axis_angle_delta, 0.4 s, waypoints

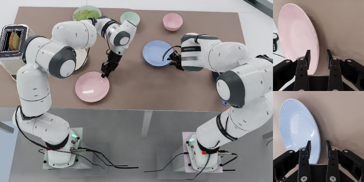R 478 -219 31, 44 51 -74, -48 -56 -67, 36. L 363 179 30, -53 45 -72, 55 -47 -69, 35. Camera -254 -12 1130, 43 0 -90, 3 -100 1

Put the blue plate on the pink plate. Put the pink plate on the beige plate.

right position: 0.2 0.4 -0.2; rotation: -0.78 -0.53 -0.33 0.1; gripper: 2.9
left position: -0.5 0.8 -0.1; rotation: -0.71 -0.71 0.00 1.5; gripper: 2.9
